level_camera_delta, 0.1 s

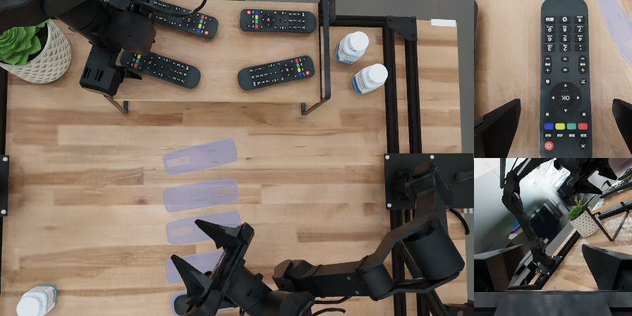R -22 643 -89, -75 -12 66, 43 66 61, 78. L -110 667 229, 45 88 -14, -31 0 -95, 67. Camera 851, 9 99 8, 100 -9 0

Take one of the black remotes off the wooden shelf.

R500500500500500500501 L502510500500500500501
